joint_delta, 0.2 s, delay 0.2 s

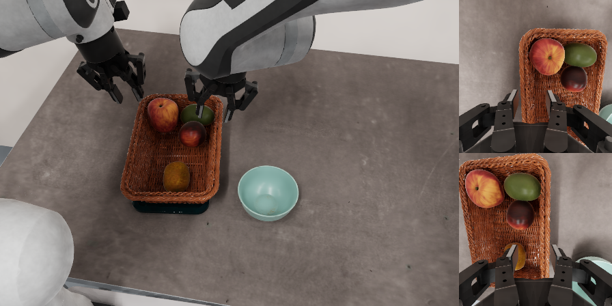R joints 26 15 17 -125 9 146 -16, 414 116 165, -2 20 -98, 12 -97 -20, 43. L joints 4 -6 -1 -149 -20 143 -32, 435 302 165, 3 -21 -98, 11 -97 21, 37. Camera -113 -1 713, 61 10 -78, 17 -99 0

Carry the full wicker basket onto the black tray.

R500499500498500499496501 L500505500502500501501499
